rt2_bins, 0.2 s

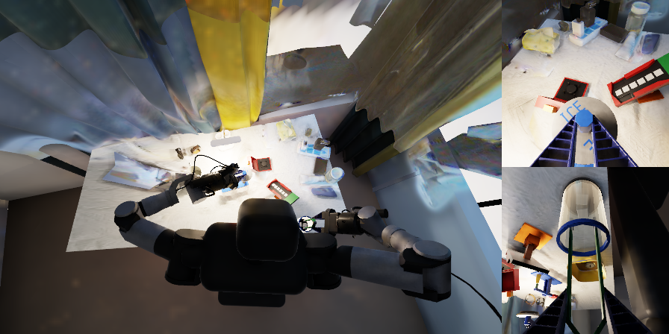R 126 -278 194, 5 53 -85, -100 9 0, 38. L 361 52 183, 42 -76 -50, -87 -49 1, 18. Camera 42 21 1297, 30 0 -95, 3 -100 1

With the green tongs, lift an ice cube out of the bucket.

0 128 128 124 127 129 126 169 128 128 128 128 128 128 255
